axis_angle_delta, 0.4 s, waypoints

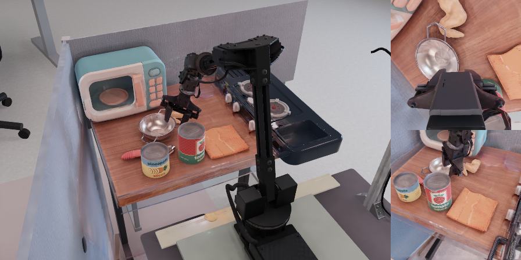R 349 57 59, 16 26 -95, -51 -80 -31, 33. Camera -383 287 641, 73 -28 -63, -36 -93 0

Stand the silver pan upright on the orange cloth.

position: 0.5 0.3 -2.9; rotation: -0.08 0.13 -0.99 0.5; gripper: 3.4
